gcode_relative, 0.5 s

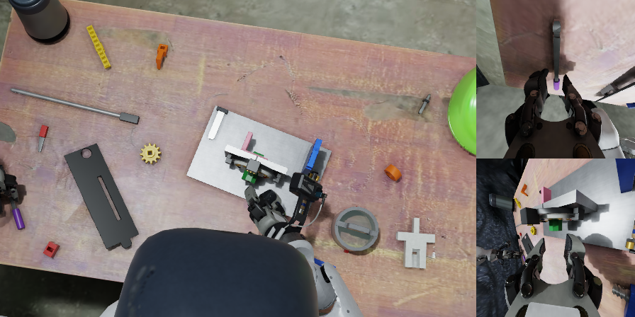R 300 -34 92, 66 46 -60, -17 -68 -71, 38. L 217 493 26, -25 -14 -96, 51 -86 0, 25. Camera 181 -15 1303, 15 2 -99, 15 -99 0

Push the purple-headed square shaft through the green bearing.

T1 G91 G1 X0.0 Y0.0 Z0.0 A0.0 B0.0 C0.0 S36.4
T2 G91 G1 X-3.1 Y-1.2 Z-9.6 A0.0 B0.0 C0.0 S25.0
